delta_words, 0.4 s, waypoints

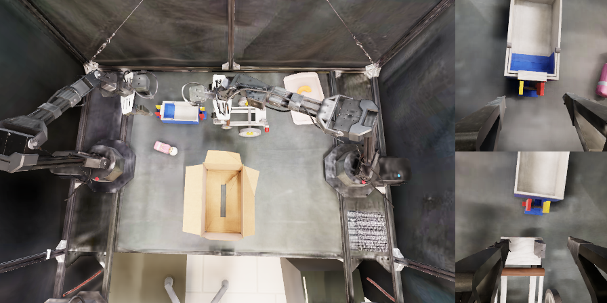R -58 870 357, -38 92 5, -10 -10 99, 61. L -295 896 373, 53 84 -6, 7 -11 -99, 64. Camera 987, -1 98 21, 100 1 0

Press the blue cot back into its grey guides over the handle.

R left 20 down 12 away 8 tipnear 5 cw 5 tipleft 3 open 1 L left 16 down 16 near 16 tipaway 4 cw 3 tipright 2 open 1
